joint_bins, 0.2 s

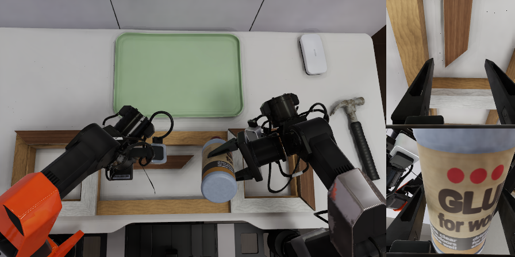R joints 18 102 -78 59 67 59, 208 -97 184, -27 88 -40, -72 -46 -52, 69. L joints -42 109 -91 65 -1 48, 237 118 86, 1 -7 -100, -100 -2 -1, 56. Camera 146 1 873, 21 -6 -98, -2 -100 6

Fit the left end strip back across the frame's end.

128 127 129 126 128 129 127 121 137 118 129 129 121 153
